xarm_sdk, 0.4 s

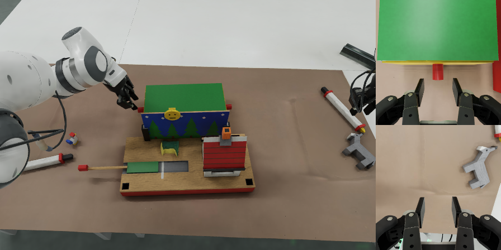R 462 -509 264, 0 0 -100, 7 -100 0, 40. L 614 225 88, 3 -36 -93, -100 -8 0, 49. Camera -2 -10 827, 57 2 -82, 4 -100 0
right.set_servo_cartesian([462.4, -508.5, 264.3, 180.0, -0.1, 4.3])
right.set_gripper_position(390)
left.set_servo_cartesian([614.4, 224.8, 88.4, 179.9, -21.5, -85.4])
left.set_gripper_position(472)

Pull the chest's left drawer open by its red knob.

right.set_servo_cartesian([462.3, -508.5, 264.3, 180.0, -0.1, 4.3])
right.set_gripper_position(392)
left.set_servo_cartesian([614.8, 216.8, 67.7, 179.9, -21.4, -85.5])
left.set_gripper_position(467)
